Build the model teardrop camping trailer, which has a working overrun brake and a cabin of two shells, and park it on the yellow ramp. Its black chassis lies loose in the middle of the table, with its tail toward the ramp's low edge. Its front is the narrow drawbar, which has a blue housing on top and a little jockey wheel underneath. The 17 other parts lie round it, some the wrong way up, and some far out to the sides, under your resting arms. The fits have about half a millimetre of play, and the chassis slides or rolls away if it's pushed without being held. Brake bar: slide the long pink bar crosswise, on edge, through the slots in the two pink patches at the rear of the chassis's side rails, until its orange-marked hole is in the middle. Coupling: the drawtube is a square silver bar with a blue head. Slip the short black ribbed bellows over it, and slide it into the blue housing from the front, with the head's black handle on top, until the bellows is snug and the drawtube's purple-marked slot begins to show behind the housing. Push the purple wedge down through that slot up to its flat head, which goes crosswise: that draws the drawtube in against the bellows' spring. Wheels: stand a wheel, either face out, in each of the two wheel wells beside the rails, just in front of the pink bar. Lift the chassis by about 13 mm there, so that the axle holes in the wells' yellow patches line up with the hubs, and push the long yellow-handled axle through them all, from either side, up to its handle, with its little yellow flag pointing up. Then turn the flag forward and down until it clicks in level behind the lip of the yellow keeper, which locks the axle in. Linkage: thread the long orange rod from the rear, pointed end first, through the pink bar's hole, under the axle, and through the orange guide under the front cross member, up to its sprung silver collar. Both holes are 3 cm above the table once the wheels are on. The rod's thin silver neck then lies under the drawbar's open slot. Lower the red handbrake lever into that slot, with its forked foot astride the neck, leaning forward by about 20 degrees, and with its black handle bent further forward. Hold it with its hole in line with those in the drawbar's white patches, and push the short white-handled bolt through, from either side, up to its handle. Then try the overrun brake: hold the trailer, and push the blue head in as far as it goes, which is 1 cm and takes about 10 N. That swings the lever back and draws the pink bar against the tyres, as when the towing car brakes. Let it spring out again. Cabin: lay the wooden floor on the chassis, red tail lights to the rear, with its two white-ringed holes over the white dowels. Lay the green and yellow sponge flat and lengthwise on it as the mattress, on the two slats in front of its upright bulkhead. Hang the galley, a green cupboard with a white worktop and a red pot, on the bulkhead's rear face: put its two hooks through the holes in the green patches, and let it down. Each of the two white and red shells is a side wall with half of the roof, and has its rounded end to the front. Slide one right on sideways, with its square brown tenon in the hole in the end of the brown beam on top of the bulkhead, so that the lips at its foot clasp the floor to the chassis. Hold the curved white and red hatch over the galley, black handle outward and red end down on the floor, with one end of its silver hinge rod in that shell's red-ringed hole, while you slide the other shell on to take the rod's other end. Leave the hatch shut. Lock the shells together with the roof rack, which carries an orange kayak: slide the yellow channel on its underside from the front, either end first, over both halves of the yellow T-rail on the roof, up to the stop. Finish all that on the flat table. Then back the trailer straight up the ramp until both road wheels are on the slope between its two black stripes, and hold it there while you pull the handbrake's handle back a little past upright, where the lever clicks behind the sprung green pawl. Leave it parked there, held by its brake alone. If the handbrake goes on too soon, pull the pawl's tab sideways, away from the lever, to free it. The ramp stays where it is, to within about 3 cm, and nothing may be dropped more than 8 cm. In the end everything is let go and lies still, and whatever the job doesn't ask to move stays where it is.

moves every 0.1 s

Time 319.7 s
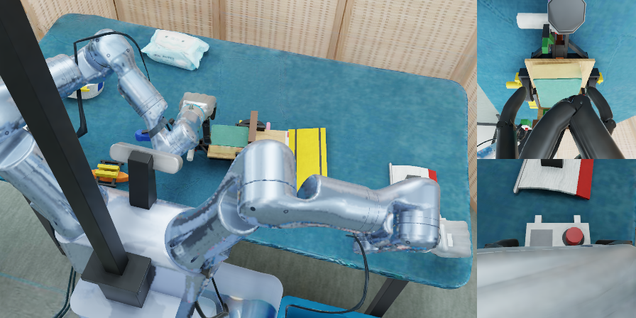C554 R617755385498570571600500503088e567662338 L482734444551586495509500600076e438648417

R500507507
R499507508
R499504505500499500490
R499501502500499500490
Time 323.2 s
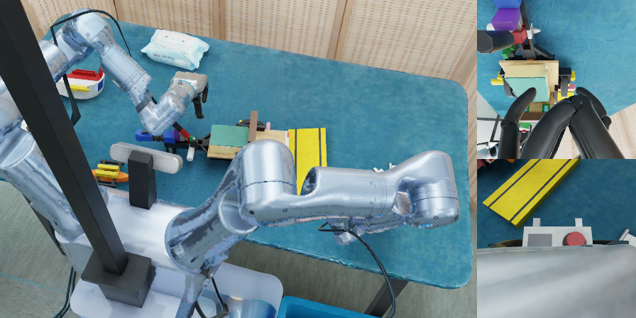C554 R581739408462571560584499555073e571650342 L477729459555584494509501600050e427642424

R469495518500486499490 L493498517
R470495519500486500490 L491498516
R470495519500487500490 L491499516500501498500
R469496519500487499490 L489499518
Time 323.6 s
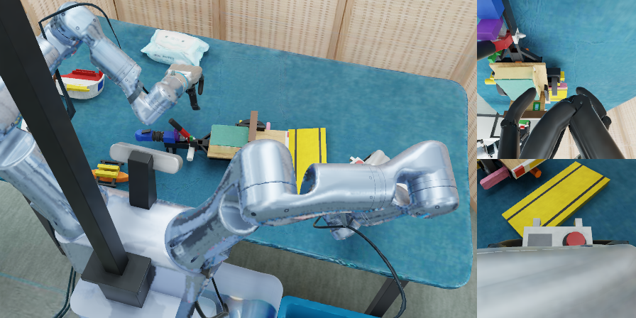C554 R569737415452571552572499569073e571648345 L473728466557582494509501600050e421640427

R469496518501487499490 L487500517500500498500
R469497518500486500490 L481501515500500497500
R468497519500486500490 L472503515500500496500
R470497518500487500490 L468503515500500497500e461502507
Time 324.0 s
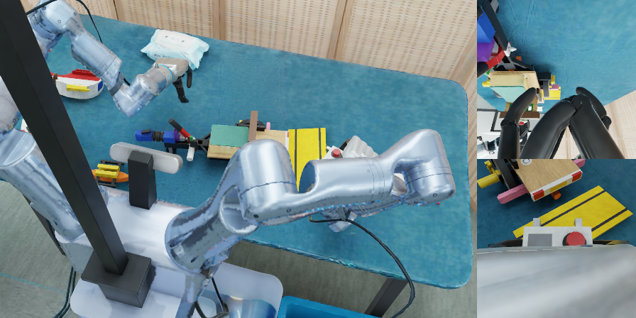C554 R556736422444571542558498581073e570647350 L464729472561579495509500600050e411639429

R470498517500487500490 L468505504500501497500e462505504
R470498518500487499490 L468506493500501496500
R474498516500488499490 L469507490499501497500
R472499517500488500490 L470507487500500498500
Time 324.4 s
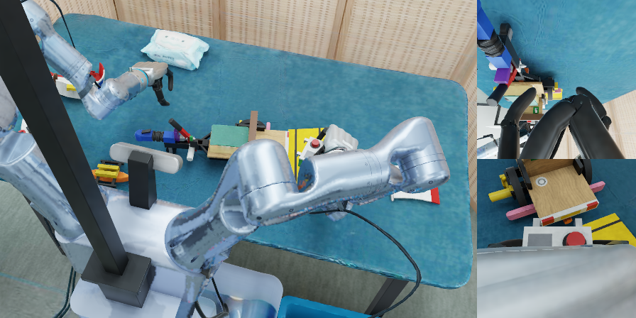C554 R545735429438571532544498590073e569646356 L452731470565576494509500600050e398641430

R470499518500487500490 L471508483500500498500
R477498514501490500490 L479507486
R478498514501490499490 L479506486500500499500
R475500516500489499490 L477507481501501497500e474514493
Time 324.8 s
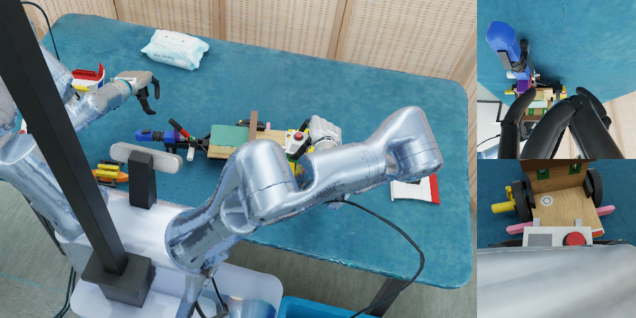C554 R535735434434572522530498595073e567646361 L443733463568573494509500600050e390644429

R478499513500491500490 L480509484e478512494
R483499511500493500490 L483508485
R484500511500493500490 L484508483499500498500
R482500511501492500490 L481510482
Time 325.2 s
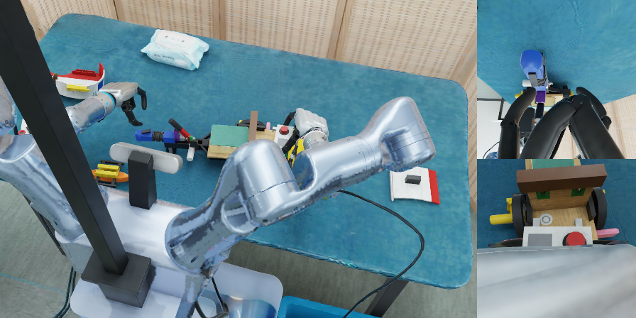C554 R528735439432572515519498598073e565646365 L435736457569572494509500600050e382648426

R487500508500494500490 L486509486
R490500506500496500490 L490507488500501499500
R492499506501497499490 L492507490e489510493
R493500505500497500490 L493506492
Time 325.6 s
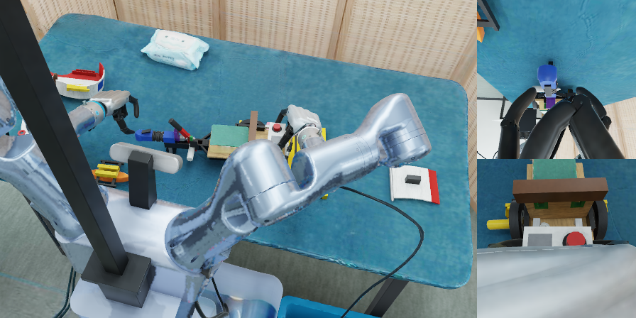C554 R524735441431572511514498599073e564646367 L431739453570571494509500600050e378652424

R494499504500497500490 L495505494
R495499504 L496504495
R496499504501498500490 L496504494
R496500504500498500490 L496504494
